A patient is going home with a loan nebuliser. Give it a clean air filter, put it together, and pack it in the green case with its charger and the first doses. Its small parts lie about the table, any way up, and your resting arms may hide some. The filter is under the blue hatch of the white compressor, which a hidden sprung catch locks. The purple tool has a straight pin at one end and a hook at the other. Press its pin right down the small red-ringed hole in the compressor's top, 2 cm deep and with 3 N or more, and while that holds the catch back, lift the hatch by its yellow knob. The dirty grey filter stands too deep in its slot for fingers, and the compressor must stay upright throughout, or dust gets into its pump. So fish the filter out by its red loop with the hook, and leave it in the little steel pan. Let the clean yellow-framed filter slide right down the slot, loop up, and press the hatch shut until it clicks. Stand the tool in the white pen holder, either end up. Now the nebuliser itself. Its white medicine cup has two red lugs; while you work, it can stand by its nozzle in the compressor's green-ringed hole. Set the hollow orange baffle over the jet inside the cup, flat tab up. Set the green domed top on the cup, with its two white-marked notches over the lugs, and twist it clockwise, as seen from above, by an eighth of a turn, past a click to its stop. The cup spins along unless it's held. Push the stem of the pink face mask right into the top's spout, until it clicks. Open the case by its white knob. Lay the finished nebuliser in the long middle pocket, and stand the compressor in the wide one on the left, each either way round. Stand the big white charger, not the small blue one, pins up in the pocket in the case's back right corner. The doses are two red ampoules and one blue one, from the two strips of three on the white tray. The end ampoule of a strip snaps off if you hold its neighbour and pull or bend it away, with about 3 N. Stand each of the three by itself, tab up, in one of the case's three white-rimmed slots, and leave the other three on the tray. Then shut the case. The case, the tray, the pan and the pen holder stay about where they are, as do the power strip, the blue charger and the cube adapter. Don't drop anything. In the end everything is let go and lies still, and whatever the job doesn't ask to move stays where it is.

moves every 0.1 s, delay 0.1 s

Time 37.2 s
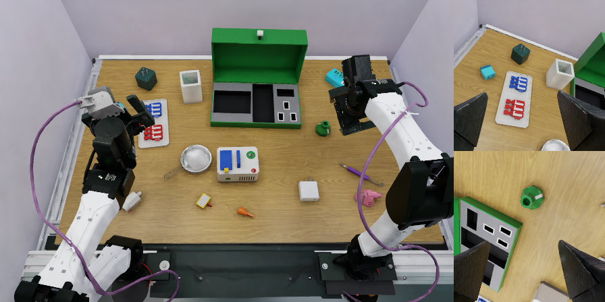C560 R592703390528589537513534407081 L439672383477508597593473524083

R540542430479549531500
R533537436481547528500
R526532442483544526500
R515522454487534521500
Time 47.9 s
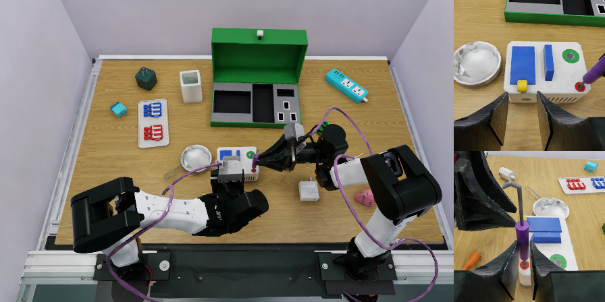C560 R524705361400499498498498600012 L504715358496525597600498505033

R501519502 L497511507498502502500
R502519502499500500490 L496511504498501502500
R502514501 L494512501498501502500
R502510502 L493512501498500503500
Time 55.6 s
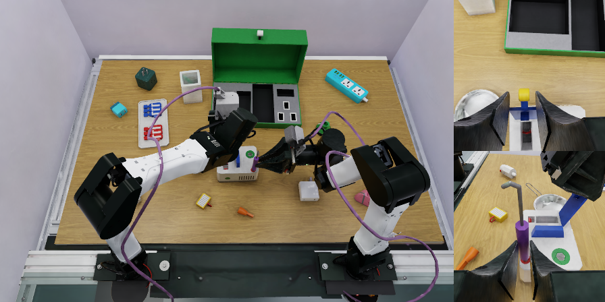C560 R524708361400497496496496600013 L502705388496549587600501505031

L502500497
L502500497
L502500497
R501494501503501500490 L501491500
R501487500505501501490 L499482504
R501478500506501502490 L499476505
R500473500508501502490 L499470507
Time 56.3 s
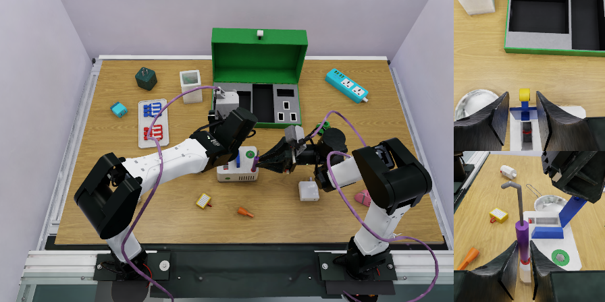C560 R524705360400497495496494600013 L502705387497552586600501503031

R500472502505502502490 L500471508502499498500
R500473504503502501490 L500472510504498497500
R499481506502503501490 L499473512506496497500
R499488508501503500490 L499473513507496497500
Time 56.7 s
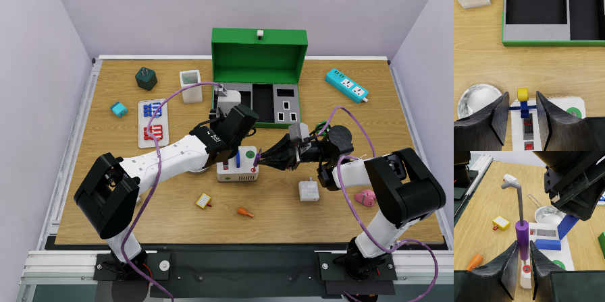C560 R525698358400496494494491599013 L502704386498556583600503500031

R498493509501503501490 L499473513508496496500
R498493511502504501490 L499473513508496496500
R498492511504503501490 L499474513508496496500
R498492511504503501490 L499477511507496497500
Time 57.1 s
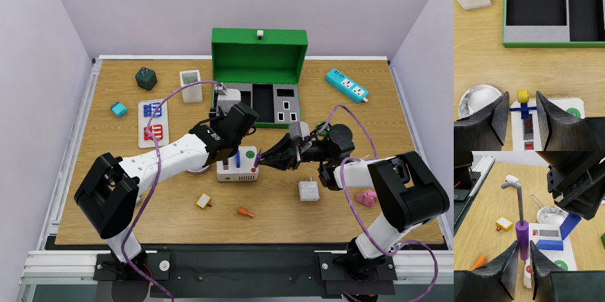C560 R525698358400496494494493600013 L503702387498555584600502501031

R498493510504503501490 L498483507506497498500
R499495507504503501490 L498489504504498499500
R499497505503503501490 L498493502503498499500
R500497504502503501490 L500494502503499499500
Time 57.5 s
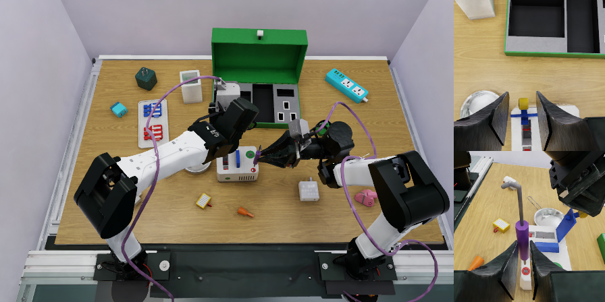C560 R524696360400496495495491599013 L502699389497552585600501503031

R500498503 L500495501
R500499502 L501496500
L501498499
L500499498
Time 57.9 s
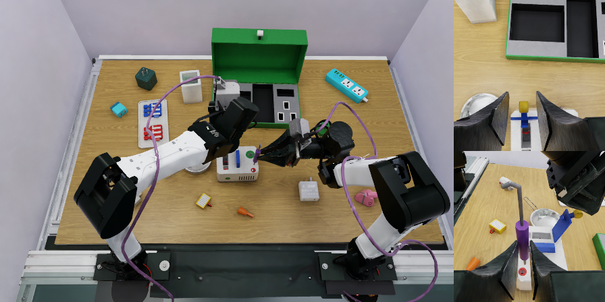C560 R524696361400496497497491600013 L502698390496550587600500504031

L500500498
L500501498
L500503498
L500504498
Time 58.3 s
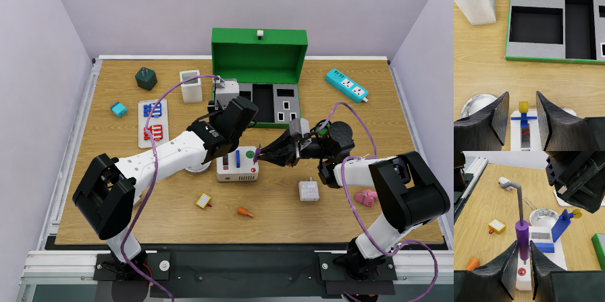C560 R524696361400496497497490599013 L502697389497549587600500504031

L499504499
L499504499
L499504499
L500503498
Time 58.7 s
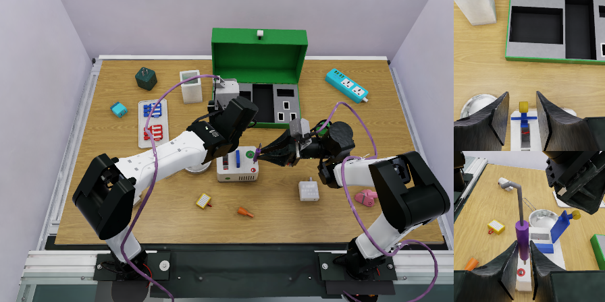C560 R524696361400495497497489599013 L502697389497550587600500504031

L499504499
L499503499
L499502499
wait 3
R498498497506500500490 L500499497498502493500
R496495496512500500490 L499497494496503486500
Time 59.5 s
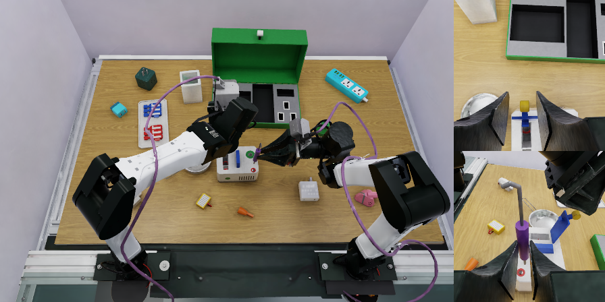C560 R524696361400495497498489599013 L502698389496550587600500504031

R493489493526501501490 L499493488493507471505
R491485490536502501490 L501487485491509459505
R489483489545504502490 L504484481489513449507
R489485490549505501490 L512481478489516445500
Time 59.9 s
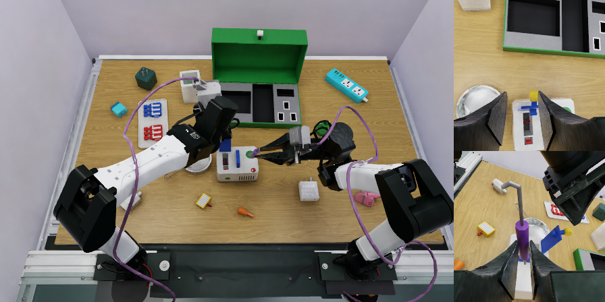C560 R521688357400494494498453588013 L495695385517554582595468501038

R488487493551506500490 L518482476488521444506
R489488494552507500490 L522482473487524444500
R489489495553507499490 L523479472487528446506
R490491495553507498490 L522475470488530448500
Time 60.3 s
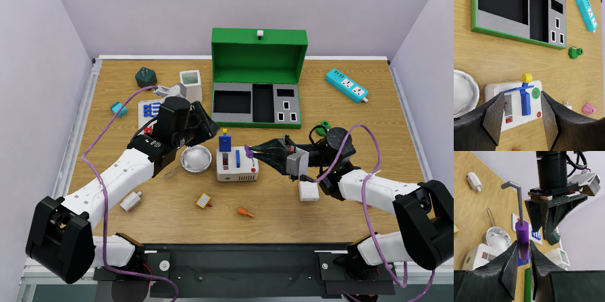C560 R517681354400494494502418557012 L493695380547549573573431499043

R491493496549507498490 L521470468489534451506
R492494497545506497490 L519466466491536454500
R494498499535505497490 L515464464491539459500
R496500500527504497490 L512468463491541463500
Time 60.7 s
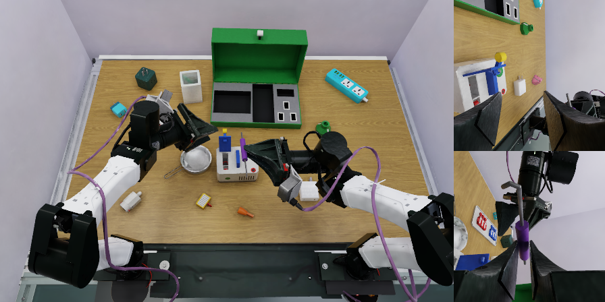C560 R514676351400497496502401515013 L495689374579528555536407496049

R498501502517503498490 L507474461490543469500
R499501502510502498490 L503477459490544474500
R499500501505502499490 L503478461492541481500
L503480463494538487500
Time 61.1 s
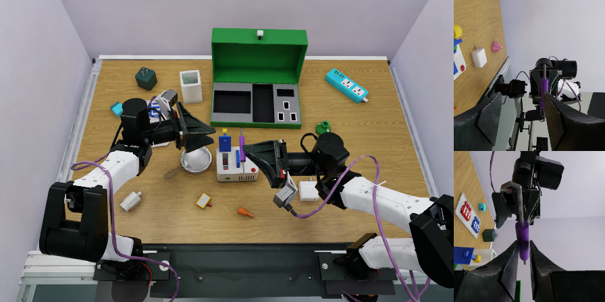C560 R514677352400499498501400501013 L497683366598507521507400500049

L509484471496529492500
L514486479498522495500
L520489488499515497500
L524491492500511498500
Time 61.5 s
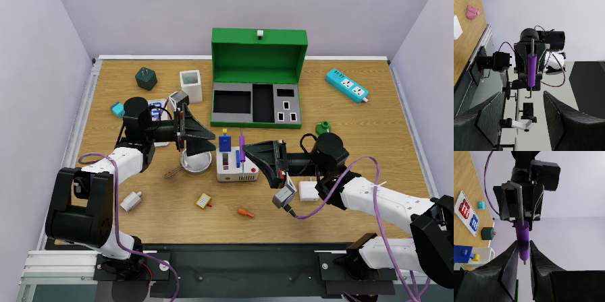C560 R513677352400499498501400500013 L499680361600502505502400502049

L517494497499508499500
L510496501499505499500
L504497503499503499500
L503498504
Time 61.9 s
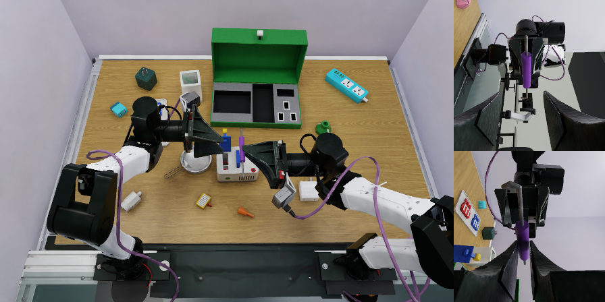C560 R513677352400500499500400500013 L503679359600501500501400502049

L503498503
L503499503499503500500
L502500502
L502498501
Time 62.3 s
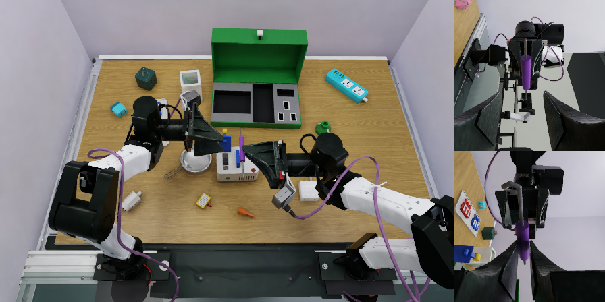C560 R513677352400500499500400500013 L503679360600501500501400502049

L501499499
L500500498
L500501497
L500501498
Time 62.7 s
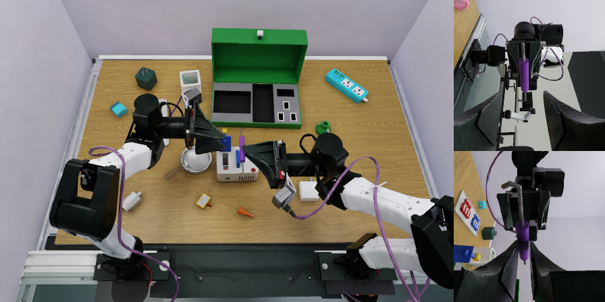C560 R513677352400500499500400500013 L504679360600500499500400501049

hold
hold
hold
hold
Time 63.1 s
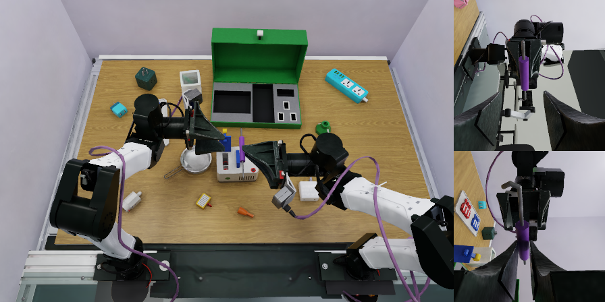C560 R513677352400500499500400500013 L504679360600500498500400502049

hold
hold
hold
hold
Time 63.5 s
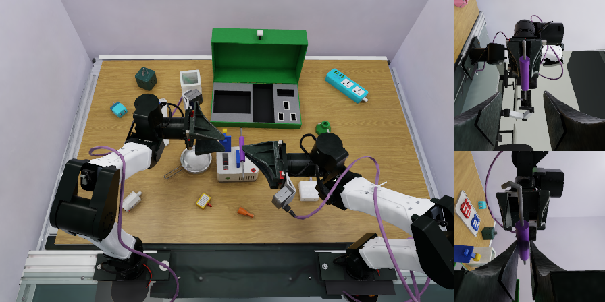C560 R513677352400500499500400500013 L504679360600501498501400503049

L510498500500498500500
L521496500500496499500
L528496501500496499500
L528495504500494499500
L523496509501493499500
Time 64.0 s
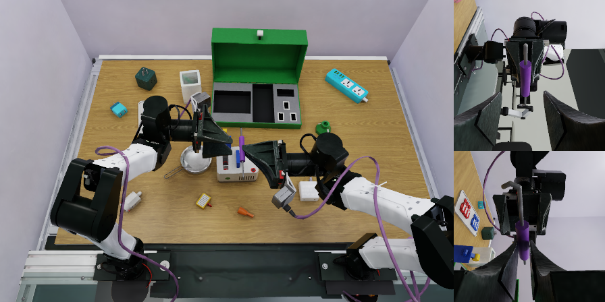C560 R513677352400500499500400500013 L511679357600501495501400504049

L520497511501493499500
L516498511501494499500
L513499510501494499500
L508498509502495499500
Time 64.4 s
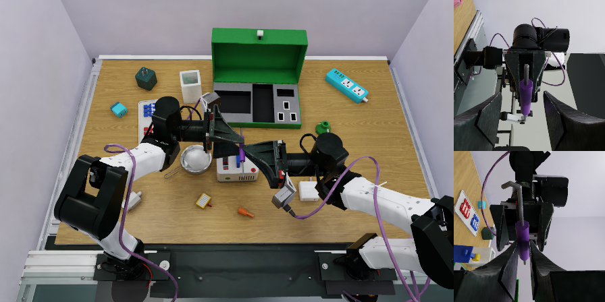C560 R513677352400500499500400500013 L516679357600501497502400505049

L504497508502495498500
L502496507502496498472
L501496507502496498472
L501496506503496498480
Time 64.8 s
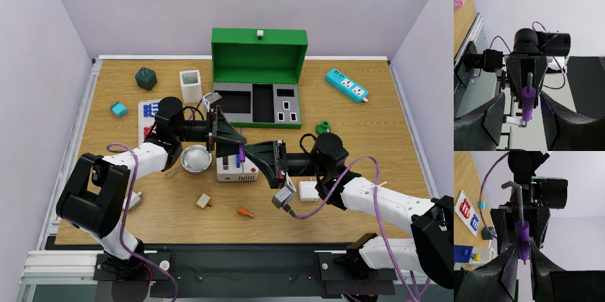C560 R513677352400501499499400502013 L517679358600501498501400505025

R500497500 L500499505502496499500
R500497500 L500499505502496499500
R500497500 L500500505502497499500
L500500504501497500476
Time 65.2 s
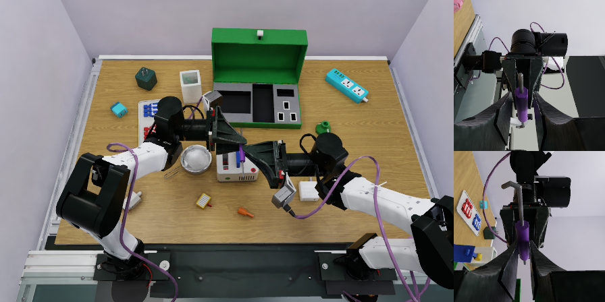C560 R513677352400500499500400501013 L517678358600500499500400503025

L500501503
L500502503
L500502503
L500502503
L500502503
L500502503
L500502503
L500502503
L500502503
L500502502
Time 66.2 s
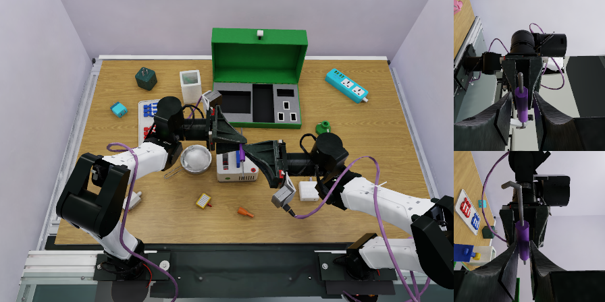C560 R513677352400500500500400501013 L517678359600500499500400503025

L500502502
L500502502
L500502501
L500502501
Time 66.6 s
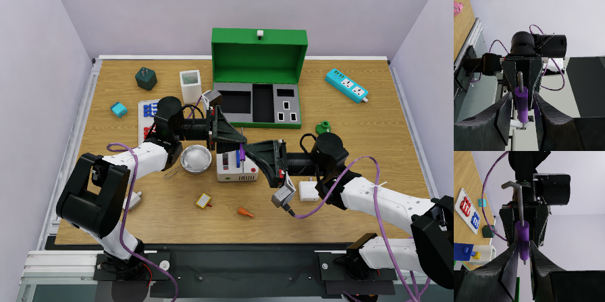C560 R514677353400500500500400501013 L517678359600500501500400502025

R500500498 L500502501
R500500498
R500500498
R499500498
R499500498
R500500498
R499500498 L500501500499500500525
R499499498 L500501500499500500525
R499499498 L500501500499500500524
R501505504498502498490 L499497491500506499500
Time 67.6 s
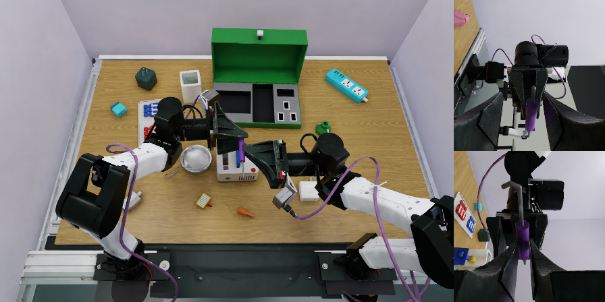C560 R513675350400497495503400497013 L518680363600502509501400504049

R502508507496504497490 L498495487501509499500
R502508508496504497490 L498495486501509499500
R502508507496504497490 L498495487501509499500
R501507506497503498490 L499495487501508499500
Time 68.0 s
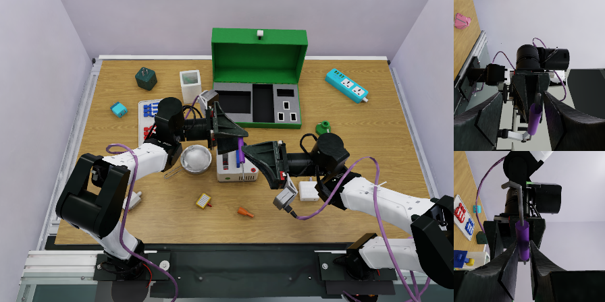C560 R513676350400499495501400498013 L518680362600501507501400504049

R501505505497503499490 L499495490501507499500
R501503504 L491495493501505499500
R501502503 L483496497
R500502501 L479496498
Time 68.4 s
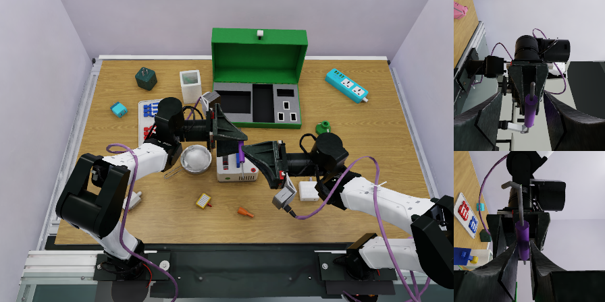C560 R513676351400499497501400499013 L516680360600501502501400504049

L476496499
L484497496
L490495493
L486494493
